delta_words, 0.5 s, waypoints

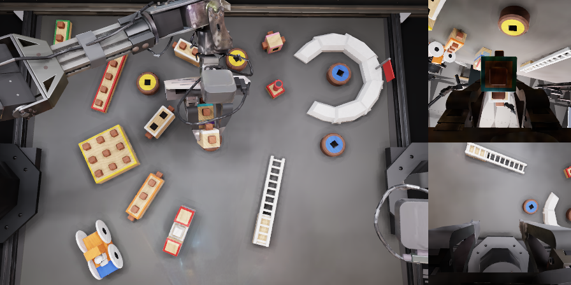R 273 465 -27, -27 96 6, -5 -7 100, 50. L -10 598 102, 0 54 -84, 97 19 12, 31. Camera 712, 0 99 14, 100 0 0

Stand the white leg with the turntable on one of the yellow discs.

R right 0 tipaway 0 open 1 L right 2 down 17 away 12 tipnear 15 ccw 10 tipright 14 close 31
